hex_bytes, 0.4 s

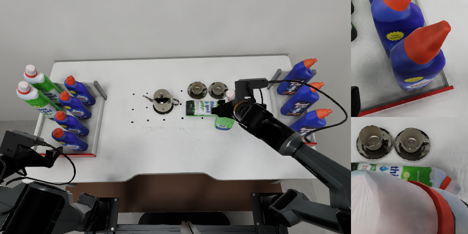R 169 632 332, -3 77 64, 100 -1 5, 65. L -444 658 199, 19 77 61, 95 0 -30, 93. Camera 862, -3 91 41, 100 3 0

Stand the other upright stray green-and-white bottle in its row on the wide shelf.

7FA805806800800800C09800800800800800800113
